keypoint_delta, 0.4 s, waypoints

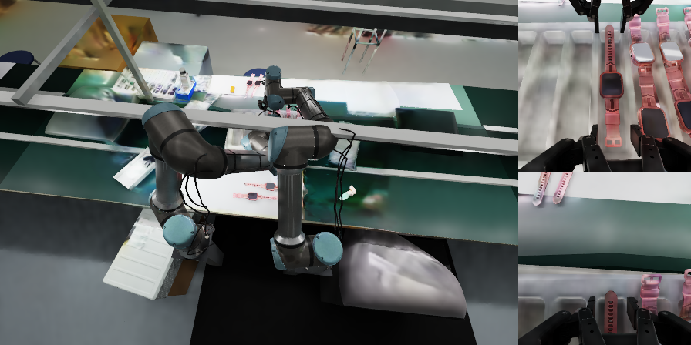R 82 977 923, 0 99 15, 100 0 -3, 46. L 78 978 722, 1 92 40, 100 0 -3, 46. Camera 1058, 2 88 47, 100 -2 0

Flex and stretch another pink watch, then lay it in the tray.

R537363430503498516505502475 L451391423505510462523502505
